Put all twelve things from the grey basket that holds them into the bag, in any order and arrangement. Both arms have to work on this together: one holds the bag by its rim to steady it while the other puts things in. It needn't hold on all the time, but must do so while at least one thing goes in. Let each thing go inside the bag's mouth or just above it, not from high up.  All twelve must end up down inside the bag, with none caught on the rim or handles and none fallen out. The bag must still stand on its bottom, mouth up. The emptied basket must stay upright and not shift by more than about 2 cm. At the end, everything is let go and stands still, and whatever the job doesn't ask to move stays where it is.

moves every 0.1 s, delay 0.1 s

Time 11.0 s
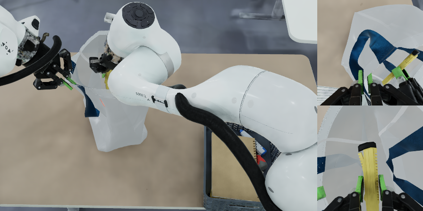C556 R464711420470590532595526518026e570646319 L439708409543590509565462566007e395628285

hold
hold
R501497500
R501497500
hold
hold
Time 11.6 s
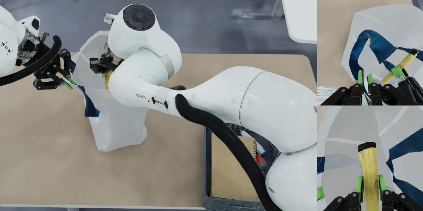C556 R464711421469589532595526519026e570646319 L439708409543590509565462566007e395628285

hold
R500499500499500500540
R500498500499500500540
R509482496500498500540
R518467492500497500540
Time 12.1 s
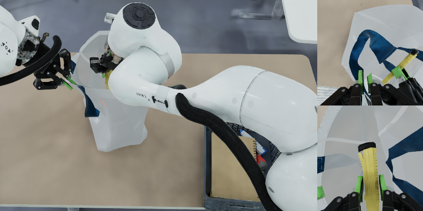C556 R464710420469590532595526519032e571645317 L439708409543590509565462566007e395628285

R532459484499494499540
R537463480499492499535
R535478483499492499526
R531487485500491499518
R528491484499491499510
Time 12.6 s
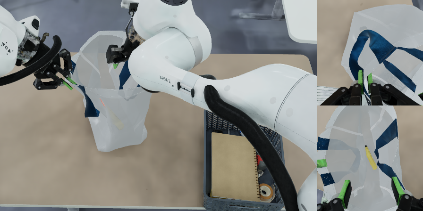C556 R480693414468590528592524531074e579636306 L439708409543590509565462566007e395628285

R517494490499495500500
R519496489500495500500
R523500487500492499500
R535498484500490499500
R521496489500494500500
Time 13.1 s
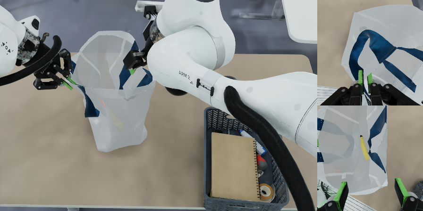C556 R493690408466591523587522543080e584632296 L439708409543590509565462566007e395628285

R518502489500494500500
R524506487500491499500
R535504484500490499500
R521500489500494499500
R517505489500493499500
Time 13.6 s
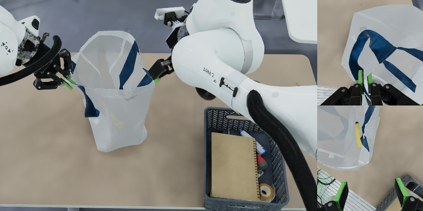C556 R507690401465592519581520556080e587629285 L439708409543590509565462566007e395628285

R522510488500490499500
R534510484500489499500
R520504489501493500500
R516508490501493500500
R521513489501490499500
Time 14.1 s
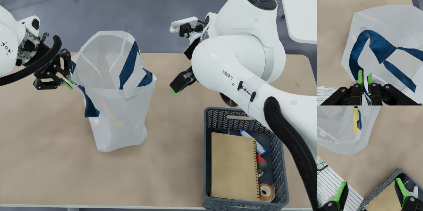C556 R517694395464592514571518568080e589628278 L439708409543590509565462566007e395628285

R532516485500488499500
R519507490500493500500
R516509491501493500500
R520515489501490499500
R529520486501489499500
